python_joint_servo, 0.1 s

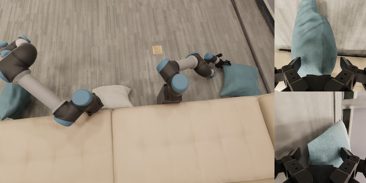R joints -327 30 19 -198 -130 -68, 306 -1101 66, -33 -85 -41, -15 -38 91, 85. L joints -80 -25 56 -100 -60 40, 386 1005 336, -57 18 -80, -12 -98 -14, 85. Camera -294 10 1534, 30 -5 -95, -15 -99 0
right.servo_j([-5.708, 0.527, 0.337, -3.449, -2.267, -1.194])
right.gripper.move(0.085)
left.servo_j([-1.392, -0.433, 0.976, -1.749, -1.040, 0.691])
left.gripper.move(0.085)

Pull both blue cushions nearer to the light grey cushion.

right.servo_j([-5.708, 0.527, 0.338, -3.449, -2.267, -1.194])
right.gripper.move(0.045)
left.servo_j([-1.394, -0.431, 0.970, -1.737, -1.035, 0.687])
left.gripper.move(0.045)
